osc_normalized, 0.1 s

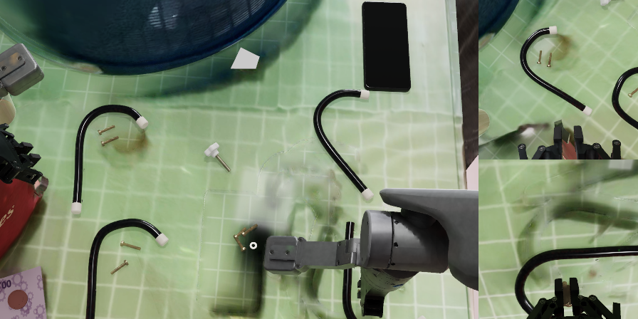R 354 -134 49, 2 0 -100, 100 -2 2, 7. L 482 326 153, 31 -36 -88, -76 -66 0, 13. Camera 148 25 965, 39 2 -92, 6 -100 0

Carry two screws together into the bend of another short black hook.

[-0.014, -0.012, -0.055, -0.003, 0.011, 0.003, 1.00, 0.000, 0.000, 0.000, 0.000, 0.000, 0.000, 0.64]
